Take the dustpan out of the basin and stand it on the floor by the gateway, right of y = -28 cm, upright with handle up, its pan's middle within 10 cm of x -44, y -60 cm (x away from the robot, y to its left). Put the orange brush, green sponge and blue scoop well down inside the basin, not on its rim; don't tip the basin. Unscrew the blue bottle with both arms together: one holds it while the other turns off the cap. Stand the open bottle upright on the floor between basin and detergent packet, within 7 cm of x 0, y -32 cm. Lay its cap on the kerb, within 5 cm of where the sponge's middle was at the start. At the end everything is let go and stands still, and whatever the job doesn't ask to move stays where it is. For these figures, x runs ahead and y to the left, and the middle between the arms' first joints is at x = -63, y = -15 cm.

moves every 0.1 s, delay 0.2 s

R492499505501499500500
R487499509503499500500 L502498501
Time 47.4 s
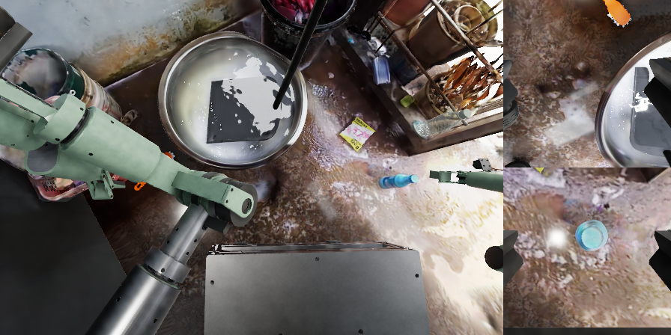C579 R663656276498596527600502502077e682638215 L438625272502600499496501600076e485597257

R472497518506498500500 L502498501
R461496524507496500500 L501499501
R453494529509495501500e481501511 L501499501
R446494532511494501500e479502509 L501499501
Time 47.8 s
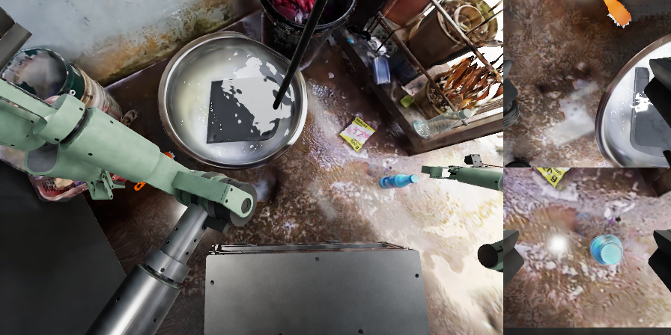C579 R651654283496594534600503505077e676639217 L438625272502600499496501600076e484597257

R444494531512493501500
R443493530512493502500
R443493529512491502500
R442494528513491502500
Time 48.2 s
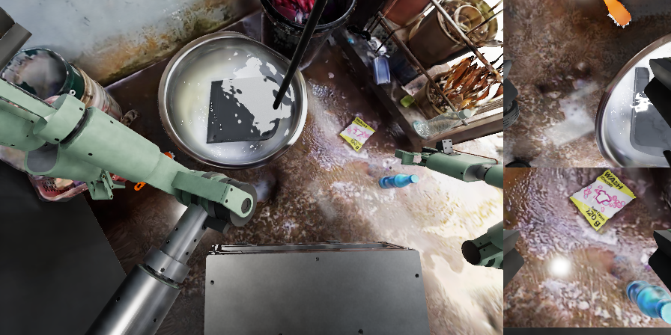C579 R627651296489586549599504515077e666640219 L438625272502600499496501600076e484597257

R442494526514490502500
R441493524515488502500
R440493522516486504500
R439494519516484505500
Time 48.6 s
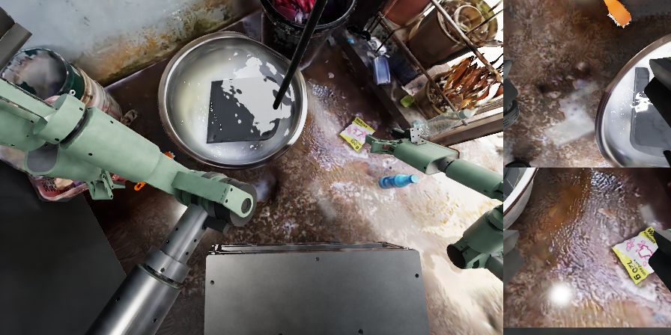C579 R601647308476573564595504530077e659642216 L438625272502600499496501600076e485597257

R440496519516484505500
R440498521515485505500
R442503524513486506500
R444506527511487506500
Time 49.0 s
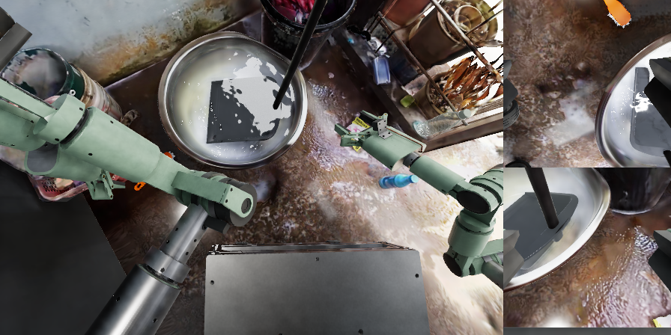C579 R575644317455554572585502552077e657644213 L438625272502600499496501600076e485597257

R452510530508491504500
R460513532505495502500
R473513524502497501500
R484510517
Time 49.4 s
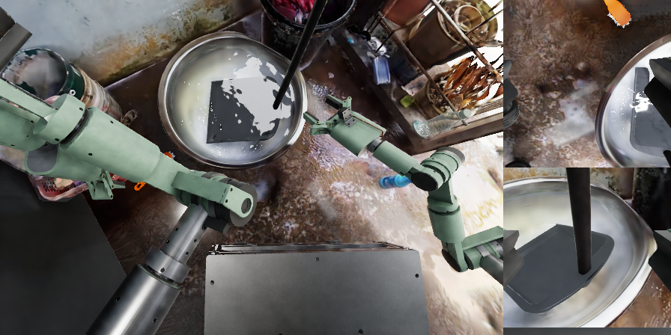C579 R553647329442541570577501563077e655642218 L438625272502600499496501600076e485597257

R494505509
R500503502
R502502500
R502503500
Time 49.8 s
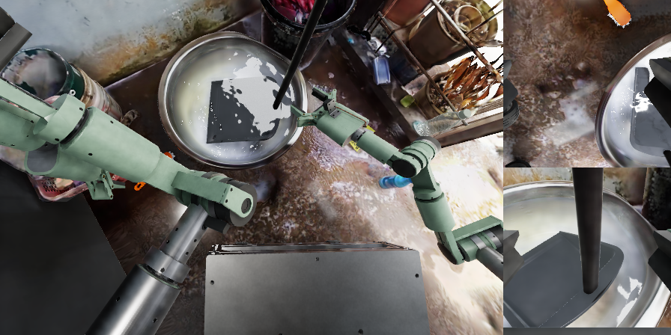C579 R549649333441540570577501564077e651640222 L438625272502600499496501600076e485597257

R502503501
R502503500
R502502500
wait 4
R497503506
R493506511
R488508518
R484512522
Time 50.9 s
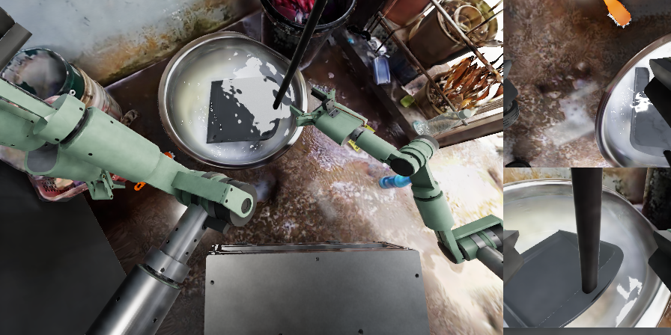C579 R548651336441541570577500564077e650639224 L438625272502600499496501600076e485597257

R482512523
R481511522
R485507517
R489505512
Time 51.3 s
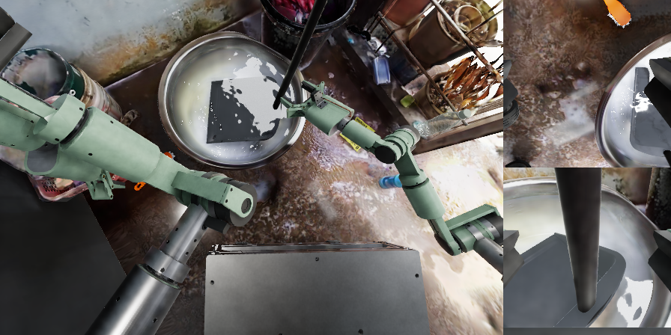C579 R541656345441541570577500564077e645636229 L438625272502600499496501600076e485597257

R492504510
R493503508
R496502504
R498500501
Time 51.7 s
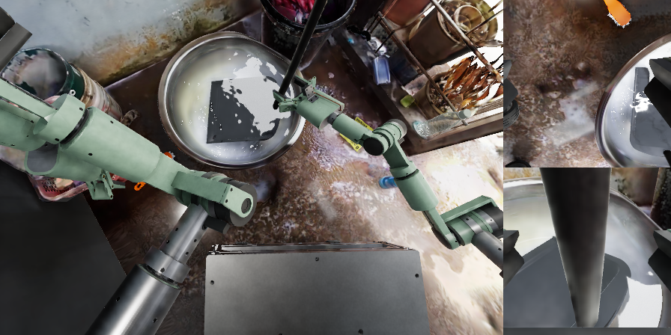C579 R537658349441541570577501564077e641633233 L438625272502600499496501600076e485597257

hold
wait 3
R500500500500500500460
R500500500500500500460
R500500500501500500460
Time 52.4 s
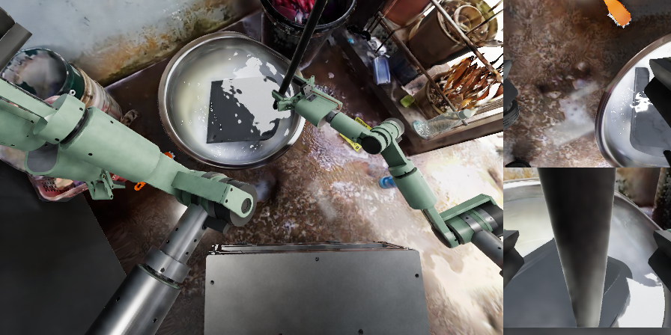C579 R537658349441541570577501564071e640632234 L438625272502600499496501600076e485597257

R500500500500500500460
R500500500500500500468
R500500500500500500471
R500500500500500500471
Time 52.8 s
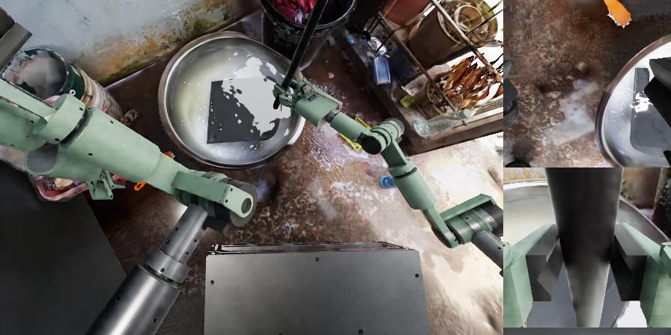C579 R537658349441540570576500565029e640632234 L438625272502600499496501600076e485597257

R500500500500500500471
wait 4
R500494500
R500487500
R500474500
R500462501
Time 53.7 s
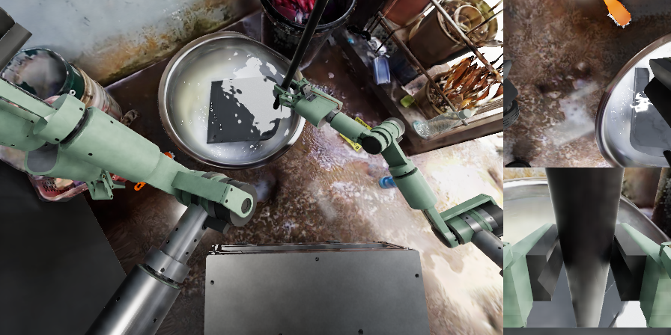C579 R537657349441541570576499565029e640632235 L438625272502600499496501600076e485597257

R500447501
R500439501
R500434501
R500434501
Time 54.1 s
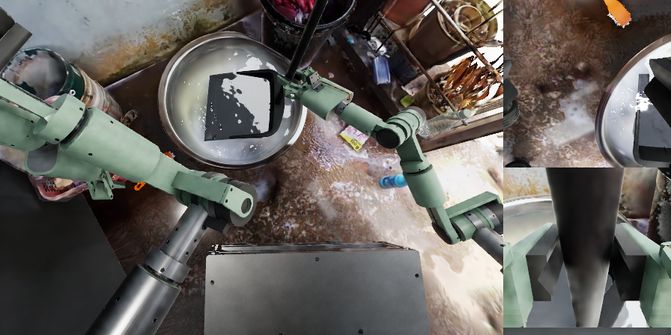C579 R536637348441541569576500565029e638628238 L438625272502600499496501600076e485597257

R500439501
R500444501
R500460500
R500472500e489491505
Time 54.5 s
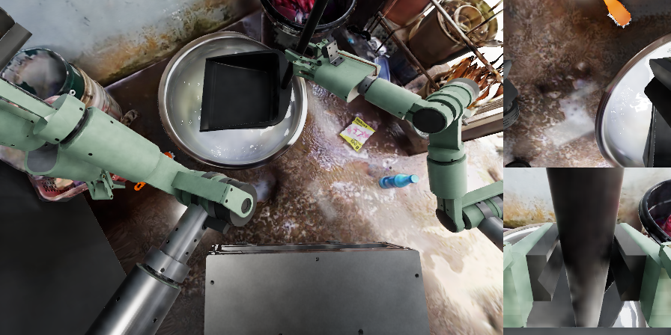C579 R536612348441541569576500565029e635621245 L438625272502600499496501600076e485597257

R500487500e492497500
R499497500
hold
hold
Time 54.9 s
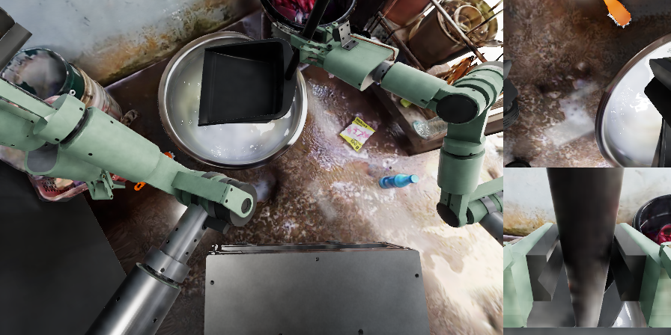C579 R537606349441541570576499565029e633618248 L438625272502600499496501600076e485597257

R509500498
R518500496
R535500492
R548501489500499500490
R558502486500498500490
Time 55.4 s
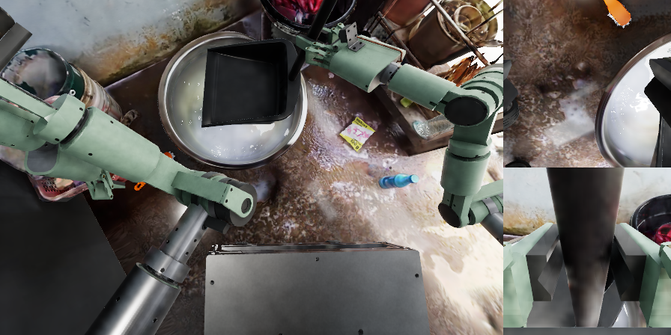C579 R544605346440540569576500565029e639621247 L438625272502600499496501600076e485597257

R563502482e545516485
R564501480500498500490e546515482
R563501478
R563502477500498500490
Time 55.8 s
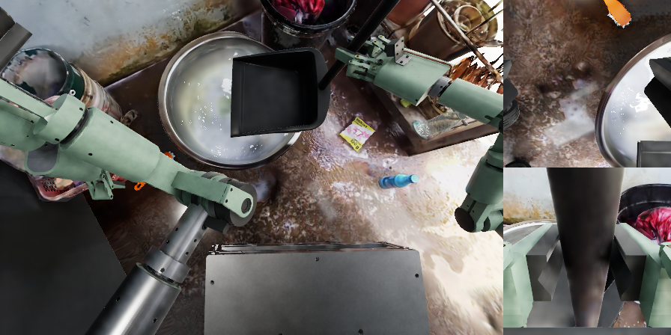C579 R569606339438541567574500568029e657626241 L438625272502600499496501600076e485597257

R563501476500497500490
R563501474499497500490
R562501472500497500490
R560500471500497500490
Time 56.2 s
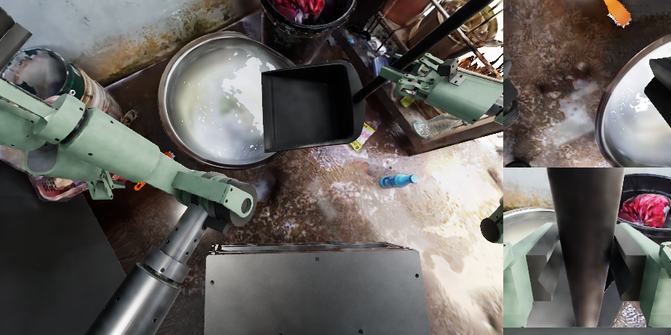C579 R595606329436541565571500571029e679629232 L438625272502600499496501600076e485597257

R560500471499497500490
R560500470500496500490
R559500468500496500490e537496460
R558500466499497500490e532495459
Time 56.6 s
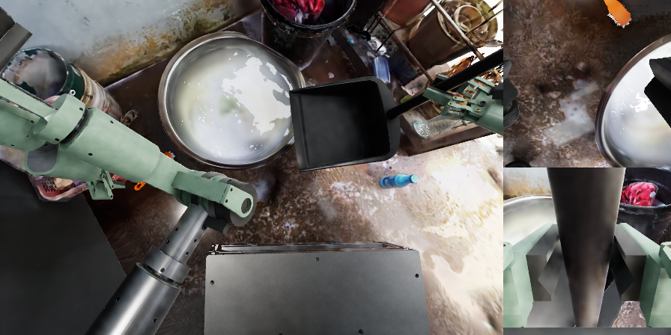C579 R620605317432540561567499575029e699628218 L438625272502600499496501600076e485597257

R557499466499497500490
R557500465500496500490
R556500464500495501490
R555499462499495501490
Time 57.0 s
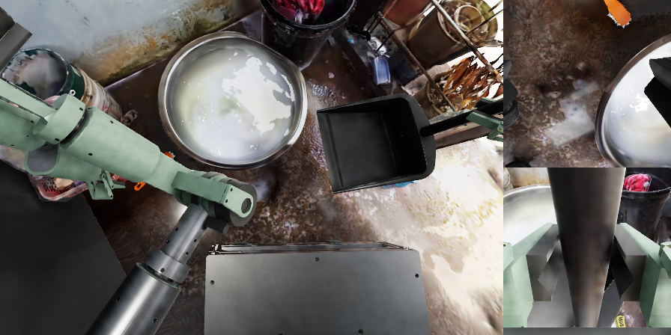C579 R645605303429540557562498578029e713625202 L438625272502600499496501600076e485597257

R554499461499495500490
R553499460500495500490e514490472
R552499458499494500490e511490476
R549498455499493501490
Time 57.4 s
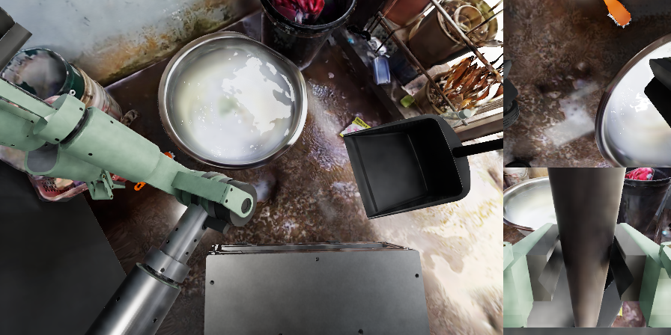C579 R668605287424541551556498583029e722620187 L438625272502600499496501600076e485597257

R547497454500492501490
R542498450500491500490
R537499446499490500490
R528501444499489500490
